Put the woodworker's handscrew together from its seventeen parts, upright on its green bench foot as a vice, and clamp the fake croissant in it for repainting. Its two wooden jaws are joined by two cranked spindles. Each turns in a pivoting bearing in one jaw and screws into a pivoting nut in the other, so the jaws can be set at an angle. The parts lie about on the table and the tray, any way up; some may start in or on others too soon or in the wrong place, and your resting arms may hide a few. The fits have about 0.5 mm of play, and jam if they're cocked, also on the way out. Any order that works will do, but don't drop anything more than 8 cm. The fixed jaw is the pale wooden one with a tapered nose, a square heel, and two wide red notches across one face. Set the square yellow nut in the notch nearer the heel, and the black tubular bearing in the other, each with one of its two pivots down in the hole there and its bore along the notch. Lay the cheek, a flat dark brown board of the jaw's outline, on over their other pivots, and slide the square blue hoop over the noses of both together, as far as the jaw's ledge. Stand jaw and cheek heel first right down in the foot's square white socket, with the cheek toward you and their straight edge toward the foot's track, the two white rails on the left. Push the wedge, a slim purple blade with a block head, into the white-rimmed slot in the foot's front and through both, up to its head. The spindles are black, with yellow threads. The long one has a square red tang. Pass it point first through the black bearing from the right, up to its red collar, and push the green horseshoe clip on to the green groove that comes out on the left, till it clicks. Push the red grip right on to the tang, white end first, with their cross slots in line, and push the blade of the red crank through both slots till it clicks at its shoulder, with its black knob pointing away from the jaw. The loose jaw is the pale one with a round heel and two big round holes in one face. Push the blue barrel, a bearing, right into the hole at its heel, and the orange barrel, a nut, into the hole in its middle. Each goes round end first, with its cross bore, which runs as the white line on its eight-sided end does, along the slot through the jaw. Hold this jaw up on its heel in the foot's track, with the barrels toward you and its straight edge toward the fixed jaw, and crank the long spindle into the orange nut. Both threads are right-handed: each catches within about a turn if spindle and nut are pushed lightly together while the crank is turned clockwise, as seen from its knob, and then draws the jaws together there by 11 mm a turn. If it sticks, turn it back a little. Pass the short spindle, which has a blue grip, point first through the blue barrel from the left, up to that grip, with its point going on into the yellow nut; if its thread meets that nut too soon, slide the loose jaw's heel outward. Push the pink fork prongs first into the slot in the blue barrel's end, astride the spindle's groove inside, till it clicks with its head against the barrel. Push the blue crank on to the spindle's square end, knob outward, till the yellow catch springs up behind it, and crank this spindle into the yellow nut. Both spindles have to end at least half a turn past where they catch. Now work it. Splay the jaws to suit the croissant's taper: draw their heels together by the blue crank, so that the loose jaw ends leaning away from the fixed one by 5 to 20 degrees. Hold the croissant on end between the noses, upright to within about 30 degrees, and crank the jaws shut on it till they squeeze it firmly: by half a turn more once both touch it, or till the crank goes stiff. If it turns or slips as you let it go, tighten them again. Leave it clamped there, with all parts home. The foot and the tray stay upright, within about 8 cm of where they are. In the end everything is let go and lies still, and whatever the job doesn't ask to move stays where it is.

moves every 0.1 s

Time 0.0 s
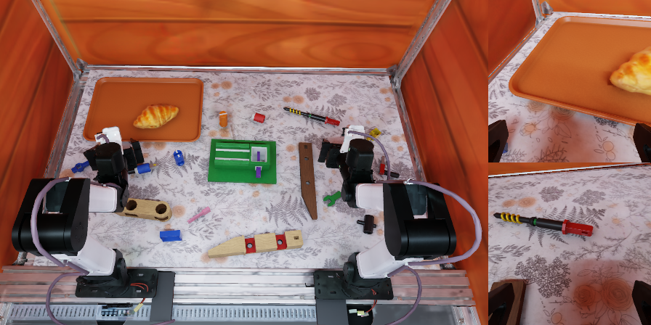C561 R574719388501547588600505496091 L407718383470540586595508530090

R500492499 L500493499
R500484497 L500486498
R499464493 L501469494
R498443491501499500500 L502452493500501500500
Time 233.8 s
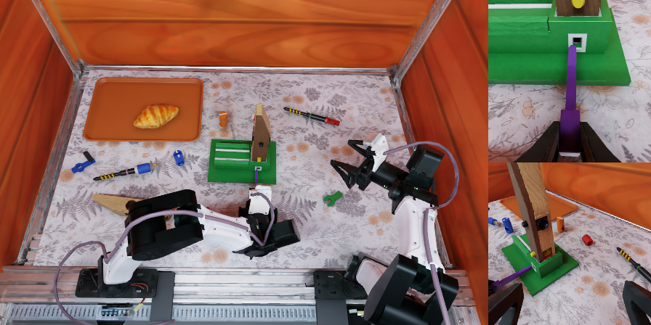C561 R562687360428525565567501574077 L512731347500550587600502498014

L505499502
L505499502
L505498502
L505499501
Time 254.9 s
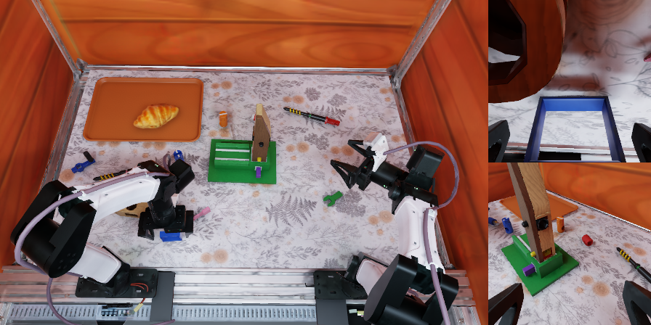C561 R562687360428525565567501574077 L453733316502597475600499506088

L502507499
L502505499
L501505499
L501504498498498502500
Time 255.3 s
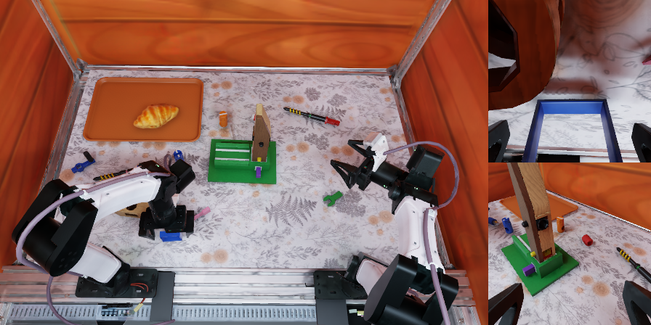C561 R562687360428525565567501574077 L453734316502597475600499506088

L501504498498498502500
L501503499
L501502500
hold
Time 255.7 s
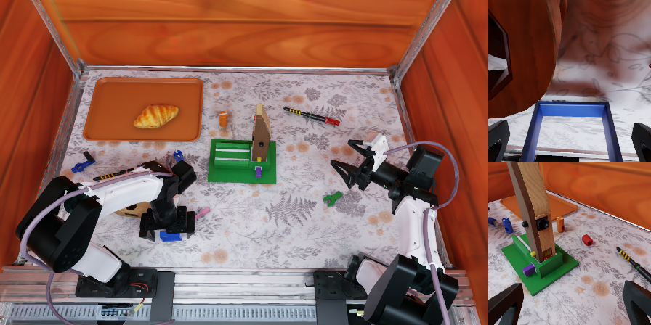C561 R562687360428525565567501574077 L453735316501596473600501507088

hold
hold
hold
L500500500500500500460
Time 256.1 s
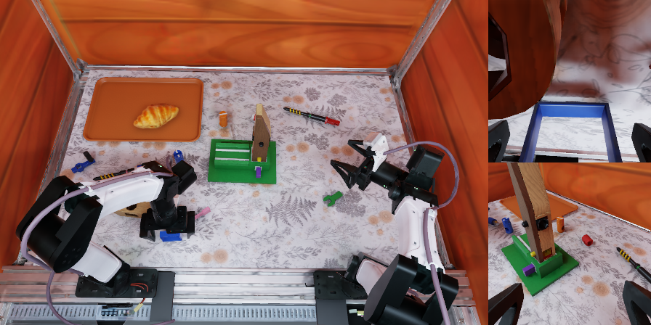C561 R562687360428525565567501574077 L453735316501596473600501508088

L500500500500500500460
L500500500501500500460
L500500500500501500460
L500500500500500500460
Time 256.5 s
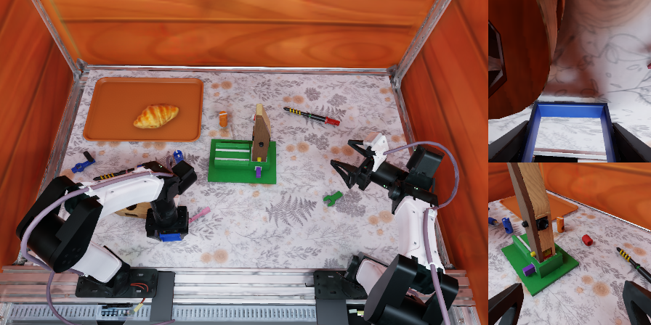C561 R562687360428525565567501574077 L453735316501596474600501508054

L499499500500500500460
L499499500
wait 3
L499495501
L499490500
L499478500
L500466500
L504457504503503498490
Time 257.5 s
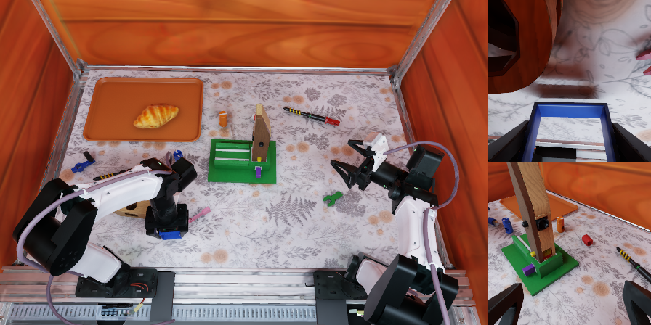C561 R562687360428525565567501574077 L454730317502597475600500508054

L506455505504505496490
L510458507506509494490
L514461509509513491490
L519463513512517489490
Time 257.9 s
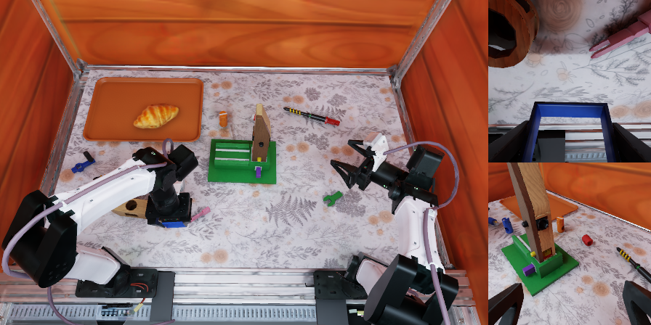C561 R562687360428525565567501574077 L458720321507598482600494503054

L522463516514518487490
L525462519515519486490
L526462520516519485490
L528462521517520484490
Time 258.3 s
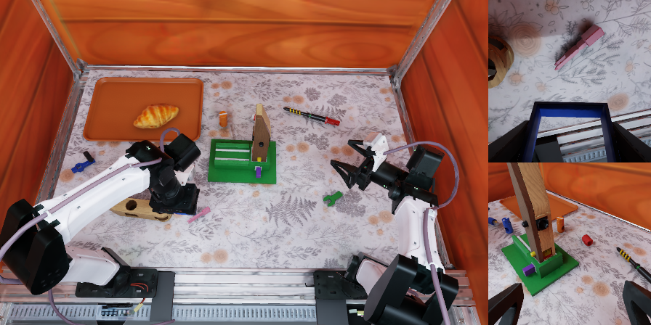C561 R562687360428525565567501574077 L465710327517598494597482484054

L530461523518520483490
L533459526519521482490
L536457528521521481490
L537456529522521479490
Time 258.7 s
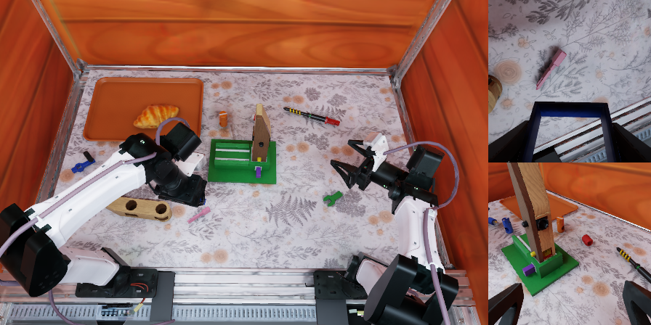C561 R562687360428525565567501574077 L472702332529596502590473466054

L538455530522521479490
L538454531523521478490
L539451533524521478490
L539452533524520478490
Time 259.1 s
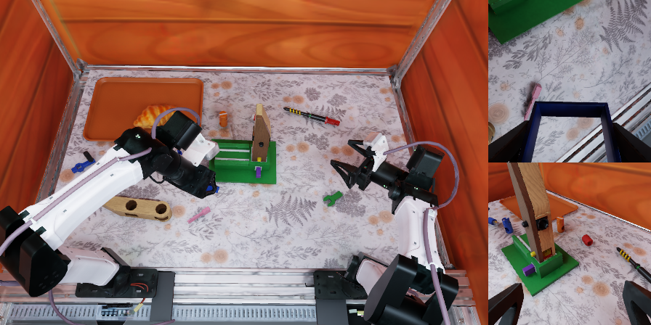C561 R562687360428525565567501574077 L480692337545589509577467445054

L538451534524520478490
L539452535524520478490
L539452535524520478490
L539450535524520478490
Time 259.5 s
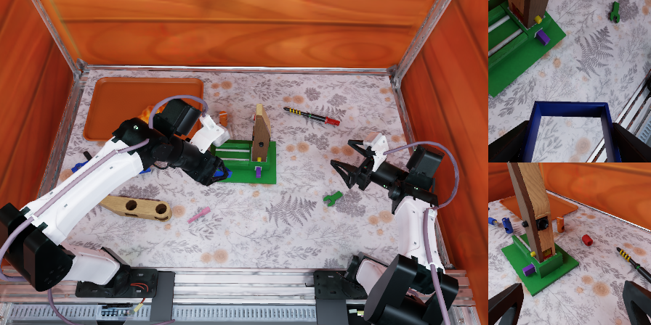C561 R562687360428525565567501574077 L489683344560579513561465429054

L539448534525520477490
L538447533526520477490
L537446532526520477490
L537445532526520477490
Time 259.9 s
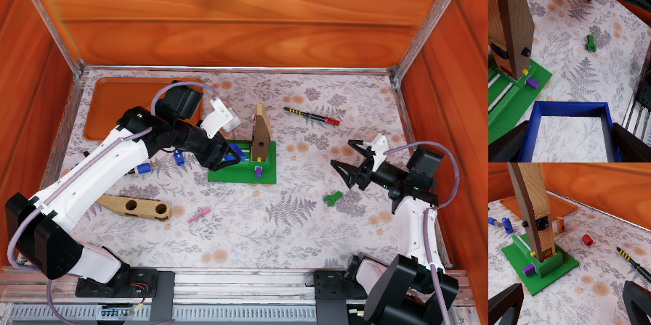C561 R562687360428525565567501574077 L497675351574567512543468416054

L537443532527520476490
L536443530527520476490
L535443529527520476490
L533448534527520477490
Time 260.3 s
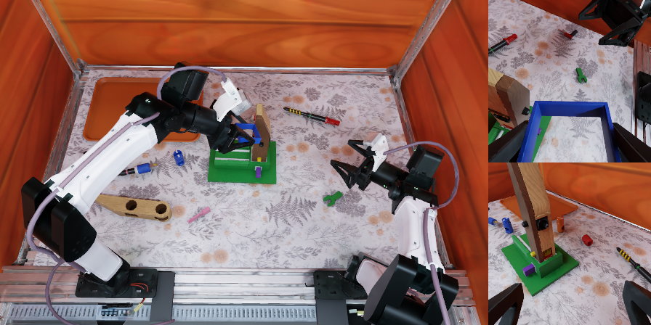C561 R562687360428525565567501574077 L505666358584554509526475407054

L532454539527520477490
L523464531522516481490
L519475529520514483490
L515479526519512485490
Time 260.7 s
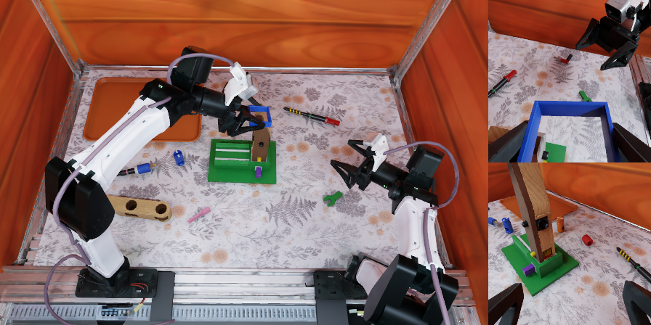C561 R562687360428525565567501574077 L513662368592540502509485402054

L515480529519511485490
L512481526518509487490
L509485520516507489490
L507486515515506490490
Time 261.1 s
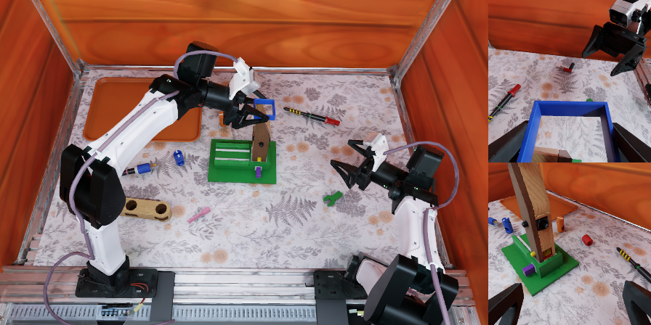C561 R562687360428525565567501574077 L516664374594535499502491400054

L505487513513505490490
L504490512512504491490
L504494512511504492490
L503496510509503494490
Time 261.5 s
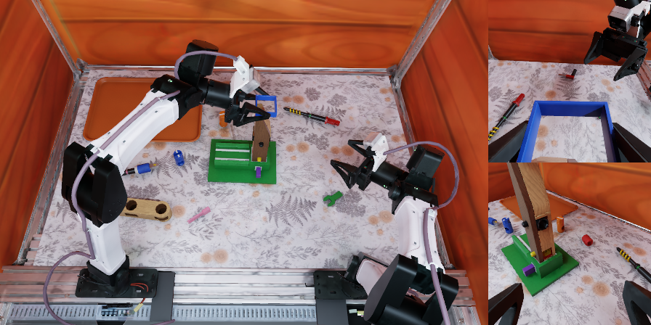C561 R562687360428525565567501574077 L517663375595531499500495400054

L502500509508503495490
L501502508507502495490
L501503507507502495490
L501501507507502495490
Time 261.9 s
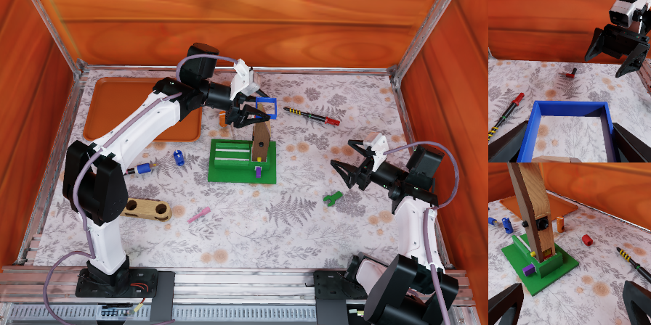C561 R562687360428525565567501574077 L517665376595531498499496400054

L501495507507502495490
L501493507507502495490
L501493507507502495490
L501493507507502496490
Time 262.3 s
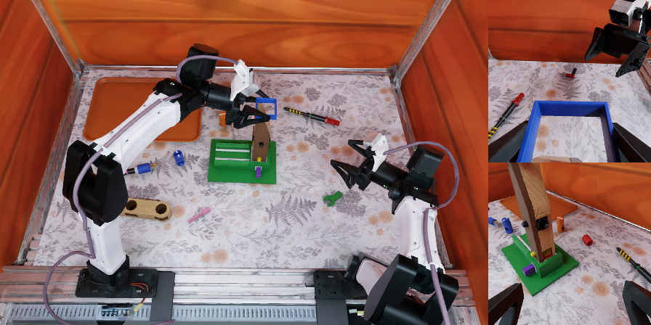C561 R562687360428525565567501574077 L517666376595530498499496400054

L501493507507502496490
L501494506506501496490
L501493505505501497490
L501493502504501497490
